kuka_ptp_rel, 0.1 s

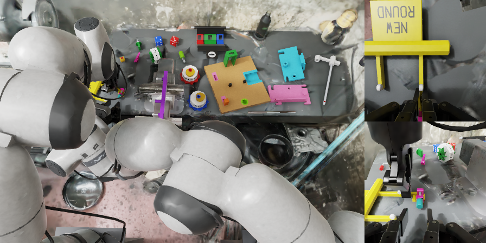R joints 54 59 12 -79 -84 113 129, 514 264 42, 83 -24 -50, -27 -96 1, 33. L joints -19 35 16 -114 -16 146 -68, 602 273 16, 0 1 -100, 97 -26 0, 6. Camera 72 -2 922, 39 0 -92, 2 -100 1

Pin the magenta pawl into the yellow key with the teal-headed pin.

R: PTP_REL {A1 -0.35, A2 0.34, A3 -0.12, A4 0.24, A5 -0.43, A6 0.54, A7 -0.11}
R: GRIP(33.0)
L: GRIP(0.0)
